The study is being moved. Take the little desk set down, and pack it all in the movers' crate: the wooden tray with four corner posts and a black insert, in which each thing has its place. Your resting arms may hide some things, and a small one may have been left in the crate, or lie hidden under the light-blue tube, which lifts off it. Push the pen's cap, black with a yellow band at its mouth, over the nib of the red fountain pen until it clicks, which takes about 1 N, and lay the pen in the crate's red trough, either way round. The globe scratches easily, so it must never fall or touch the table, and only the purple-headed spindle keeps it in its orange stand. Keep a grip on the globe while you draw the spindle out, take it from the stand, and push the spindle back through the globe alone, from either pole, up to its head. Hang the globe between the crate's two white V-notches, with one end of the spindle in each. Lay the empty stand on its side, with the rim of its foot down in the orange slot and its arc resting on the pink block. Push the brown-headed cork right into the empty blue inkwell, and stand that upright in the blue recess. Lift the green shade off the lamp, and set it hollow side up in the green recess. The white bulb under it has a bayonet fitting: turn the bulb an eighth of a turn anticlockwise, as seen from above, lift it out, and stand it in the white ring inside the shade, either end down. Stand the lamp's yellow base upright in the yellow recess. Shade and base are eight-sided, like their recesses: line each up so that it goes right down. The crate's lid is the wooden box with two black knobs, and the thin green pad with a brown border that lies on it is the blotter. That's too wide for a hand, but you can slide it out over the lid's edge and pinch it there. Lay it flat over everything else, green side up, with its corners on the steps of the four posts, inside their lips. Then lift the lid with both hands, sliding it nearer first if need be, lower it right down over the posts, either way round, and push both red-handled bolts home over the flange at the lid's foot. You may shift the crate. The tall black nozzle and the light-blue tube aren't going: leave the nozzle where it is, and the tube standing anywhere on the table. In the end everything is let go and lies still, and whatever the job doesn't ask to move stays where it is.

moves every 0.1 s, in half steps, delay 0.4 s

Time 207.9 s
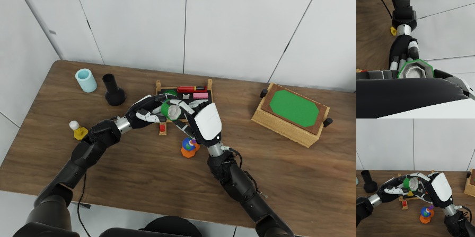C561 R494655339409527531482406529058e567688261 L492655344566433467548503588066e408681282

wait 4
R508500499 L481518508
R514500498500500498490 L460536519502500504500
R508522533490502483490 L425554531519492528475e436458505
R500542568480504470490 L399558536534486549475e410436504
R491552598475506461490 L375548532541486564490
R486554610473506459490 L366536525546490569500
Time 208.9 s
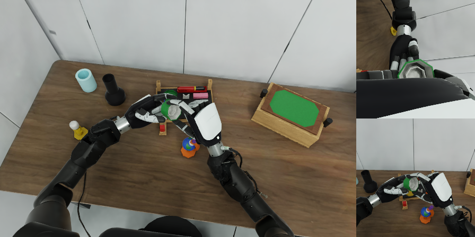C561 R494655339409527531482406529058e568687262 L490656344565432465549501587067e406680282

R485554614469504457490 L359528520544496571500
R483554615465504456490 L359524518540498572500
R481552613459508454490 L359518518536502572500
R481550613454512453490 L361516514532504573500
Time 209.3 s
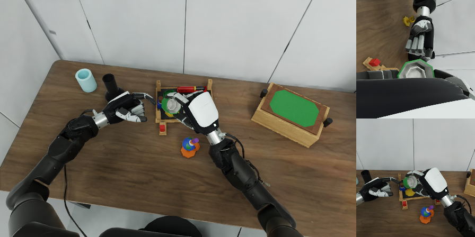C561 R493666355420554526461420545058e568681273 L469668349586474457543493590049e390668282

R485546600452518453490 L360516512528506571500
R488540590450522451490 L360516510524508570500
R489538560466516466490 L364522507522510570500
R490536535486510479490e425460527 L366526505520512568500
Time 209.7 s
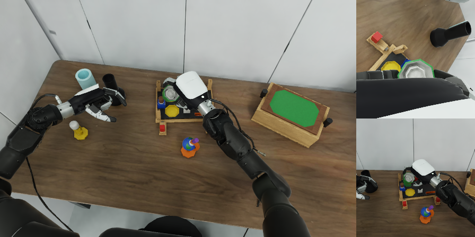C561 R491679374439579511445448566058e563670290 L446673352586523455548491587049e377653281

R496536515495504493490e456494503 L389538500513514557500e489474495
R498540500 L407550498509514545500e498494498
R500526500 L451556493505512526500
R502522500 L480562486502510514500
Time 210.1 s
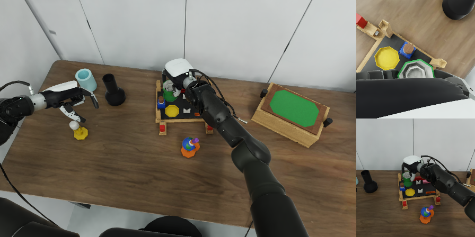C561 R490689388464593492445485582058e547654305 L421679353560568458557501582049e370638279

R502516500 L500552484501506506500
R500512498 L506540483
R500506498 L505522489
R500504498 L504510496
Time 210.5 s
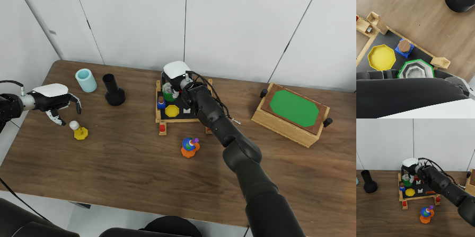C561 R489695389465593491446488583058e542653306 L405687353533585459563512577049e369636279

hold
R502504500
hold
hold
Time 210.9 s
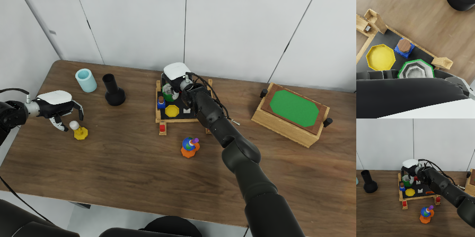C561 R489696389465593491446488583058e541653305 L405693351531585458564514576049e369638277

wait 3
R502506500
R502512500
R502514498
R502512498
R500510498
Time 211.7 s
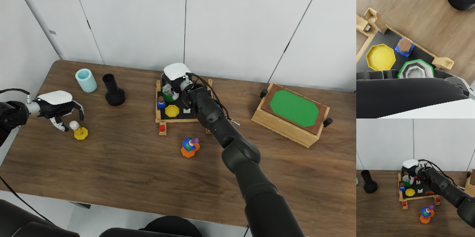C561 R489697389465593491446488583058e541654305 L405694351531585458563514576049e369638278

R500510500
R498510498
R500506498
hold
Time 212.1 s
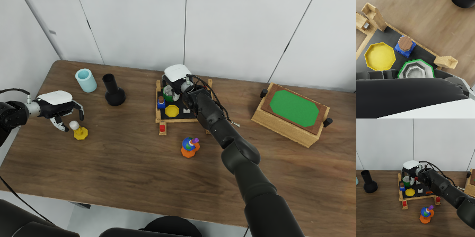C561 R490699389465593491446488583058e541654305 L405694351531585458563514576049e369638278

hold
hold
hold
R500500500502500500530
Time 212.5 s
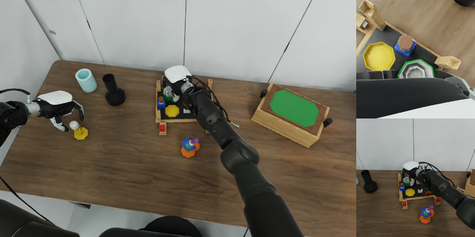C561 R490700389465593491446488583058e541655305 L405694351531585458563514576049e369638277

R500500500502500500530
R502502500500502500517
R500500502500500500506
hold
hold
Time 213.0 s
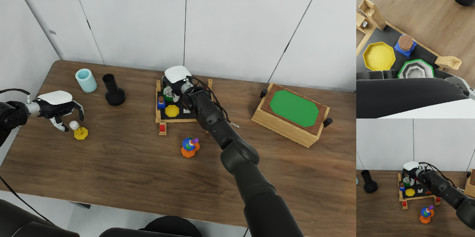C561 R490700389465593491446488583066e541655305 L405694351531585458563514576049e369638277

hold
R502482500 L501508494
R506470501 L503516490
R508468503 L503518490498498500500
R515474504 L503516492
R513476505 L503512494
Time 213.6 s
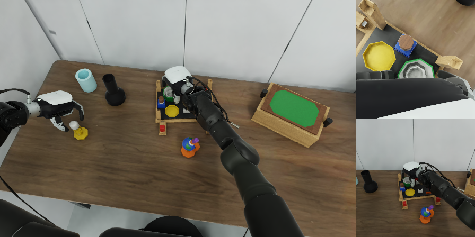C561 R489700389465593491446488583075e541655305 L405694351531585459563514576049e369639277

R508478503 L503510494
R506480503 L501510494e498490502
R506482503 L501508494e496488502
R509482505 L501506494
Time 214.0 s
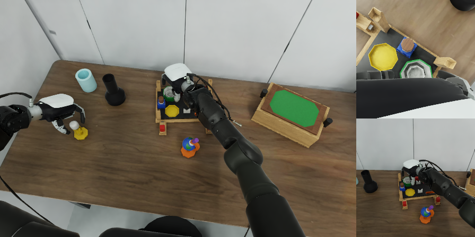C561 R490696388465593491445488582075e543655305 L406697349532585458563514577049e369640276

R509480505 L502502500
R506486503
R504492504 L500498500500500500460
R504496502 L498498500500500500460
